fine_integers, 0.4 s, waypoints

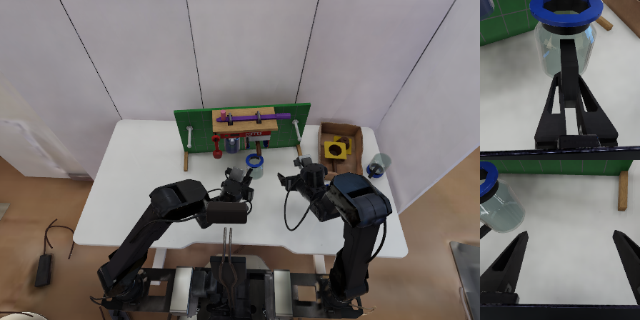R 373 -203 123, 80 29 -53, 27 -96 -12, 93. L 361 -45 95, 83 -44 -34, -44 -89 10, 13. Camera -170 -31 992, 57 2 -82, 3 -100 0
37285,-20271,12275,-25450,-2650,-13805,9290,36114,-4515,9467,22845,-4436,15580,1288

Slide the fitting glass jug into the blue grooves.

40682,-35690,12534,-28316,3316,-11972,9402,37524,-5747,9862,22859,-4807,17044,0
